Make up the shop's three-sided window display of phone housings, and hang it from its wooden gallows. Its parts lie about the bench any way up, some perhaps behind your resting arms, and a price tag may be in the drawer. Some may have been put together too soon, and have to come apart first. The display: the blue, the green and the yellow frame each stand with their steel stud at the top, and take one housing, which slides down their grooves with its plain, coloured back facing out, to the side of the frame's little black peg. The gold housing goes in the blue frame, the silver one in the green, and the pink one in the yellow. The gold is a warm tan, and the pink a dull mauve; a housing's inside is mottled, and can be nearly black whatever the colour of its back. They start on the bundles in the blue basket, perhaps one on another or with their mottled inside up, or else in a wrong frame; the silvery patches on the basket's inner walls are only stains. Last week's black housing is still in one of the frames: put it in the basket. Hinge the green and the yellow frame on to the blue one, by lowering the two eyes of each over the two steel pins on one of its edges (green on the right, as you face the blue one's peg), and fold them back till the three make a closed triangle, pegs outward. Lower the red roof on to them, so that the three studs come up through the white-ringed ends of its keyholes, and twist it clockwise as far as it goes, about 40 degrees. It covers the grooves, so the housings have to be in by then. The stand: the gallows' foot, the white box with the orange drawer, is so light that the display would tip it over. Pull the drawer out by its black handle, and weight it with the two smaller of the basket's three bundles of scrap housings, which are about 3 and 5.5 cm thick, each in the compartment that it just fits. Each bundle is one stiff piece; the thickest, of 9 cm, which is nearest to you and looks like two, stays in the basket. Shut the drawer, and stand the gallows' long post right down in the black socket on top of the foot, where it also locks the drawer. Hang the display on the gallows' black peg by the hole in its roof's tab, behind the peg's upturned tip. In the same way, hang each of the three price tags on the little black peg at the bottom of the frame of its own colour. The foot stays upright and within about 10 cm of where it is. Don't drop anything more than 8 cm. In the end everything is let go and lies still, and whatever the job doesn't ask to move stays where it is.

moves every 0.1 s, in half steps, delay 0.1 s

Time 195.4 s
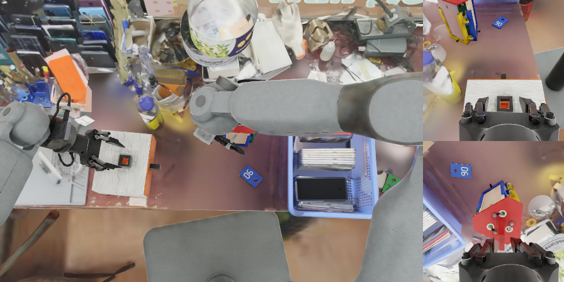C576 R518747332522593529420501559031e573621289 L440771305557582494488502401057e380683227

R456464478491520521500
R451496475489524525500
R447520475488524527500
R447536471486524526500
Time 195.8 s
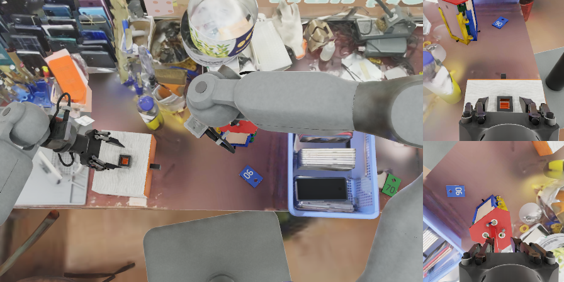C576 R509741328512597522429493570031e577620288 L440771305557582494488502401057e380683227

R448540469486524526500e508532515
R449540471486524526500e504528513
R455540474489524523500
R453542472487524523500
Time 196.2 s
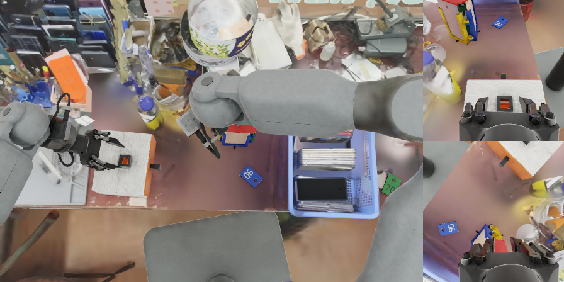C576 R498748322496599512444488582031e580628291 L440771305557582494488502401057e380683227

R450542469487522525500e510538513
R452544470486524526500e507532511
R457544472487522523500
R458548466487522523500
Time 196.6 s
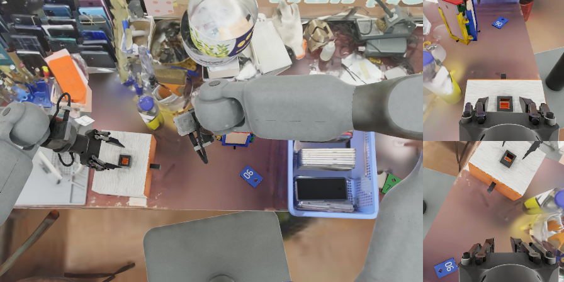C576 R487755317479598506462486591031e582636294 L440771305557582494488502401057e380683227

R452546468487524525500
R454546464485524526500e505540509
R454546466485524526500e495528507
R461548471487522521500
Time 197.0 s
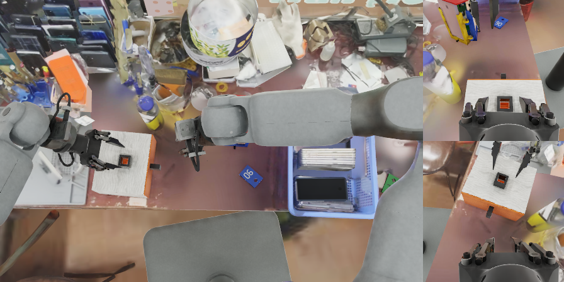C576 R477763312461592502481489598031e586647296 L440771305557582494488502401057e380683227

R460550467487522523500
R477534475492514513500
R485534478491512511500e491518505
R474530486492514517500e489520505
